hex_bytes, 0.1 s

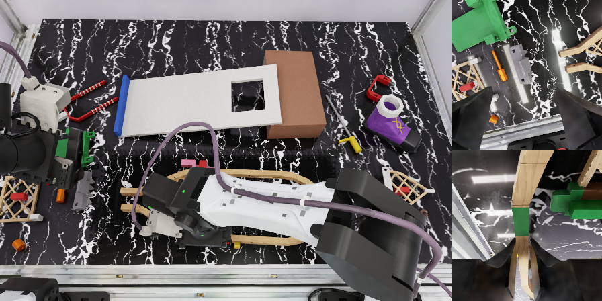R 7 707 149, 3 100 -2, 5 2 100, 13. L -299 568 250, 14 85 51, 96 1 -28, 76. Camera 724, 1 89 45, 100 -1 0

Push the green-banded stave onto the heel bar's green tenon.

800800800800800800FFF8008008008008008001BB
